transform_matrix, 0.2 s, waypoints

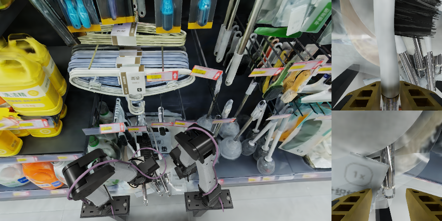R 177 -159 163, 20 -12 -97, 36 -92 18, 43. L 133 73 233, 23 -3 -97, 15 -99 7, 21. Camera -161 -26 1245, 57 -3 -82, -6 -100 0
right matrix: 0.914 0.355 0.197 0.177 0.381 -0.917 -0.116 -0.159 0.140 0.181 -0.974 0.163; gripper: 0.043
left matrix: 0.962 0.147 0.231 0.133 0.158 -0.987 -0.032 0.073 0.224 0.067 -0.972 0.233; gripper: 0.021

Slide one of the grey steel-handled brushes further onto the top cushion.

right matrix: 0.900 0.364 0.238 0.199 0.393 -0.915 -0.088 -0.152 0.186 0.173 -0.967 0.143; gripper: 0.044
left matrix: 0.962 0.147 0.230 0.133 0.158 -0.987 -0.032 0.073 0.222 0.068 -0.973 0.233; gripper: 0.000
